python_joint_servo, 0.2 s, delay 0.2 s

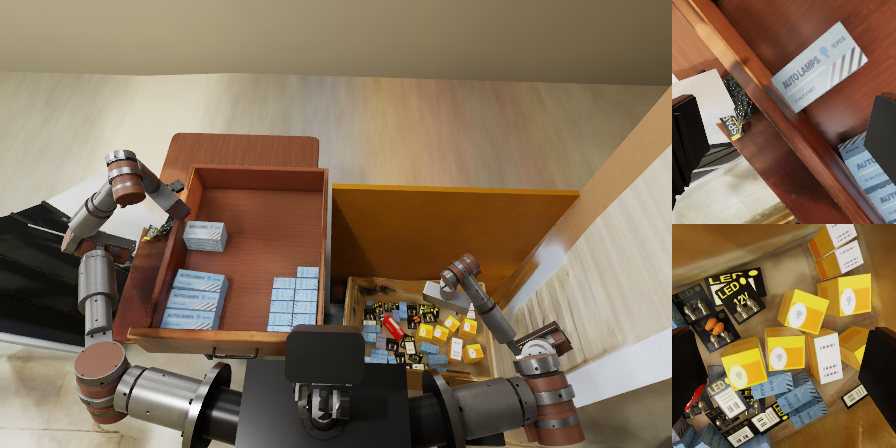R joints -75 60 74 -116 23 120 58, 376 -393 -182, 10 -22 -97, -40 -90 17, 72. L joints -157 -52 121 -118 -71 131 -28, 479 423 226, 30 -1 -95, -62 -76 -18, 72. Camera -147 -5 1121, 54 0 -84, 2 -100 2
right.servo_j([-1.318, 1.042, 1.290, -2.030, 0.404, 2.097, 1.018])
right.gripper.move(0.072)
left.servo_j([-2.743, -0.914, 2.120, -2.055, -1.233, 2.278, -0.493])
left.gripper.move(0.072)

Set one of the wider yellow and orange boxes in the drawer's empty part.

right.servo_j([-1.314, 1.054, 1.254, -2.022, 0.386, 2.105, 1.098])
left.gripper.move(0.071)
